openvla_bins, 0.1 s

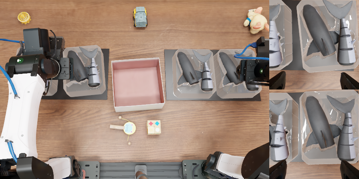R 388 -66 777, -2 -8 100, 100 2 3, 63. L -248 -70 768, -1 -7 100, 100 0 1, 66. Camera 907, 1 -31 -95

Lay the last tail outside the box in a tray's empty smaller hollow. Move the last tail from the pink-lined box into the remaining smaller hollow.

128 128 128 128 128 128 175 128 128 128 128 128 128 180
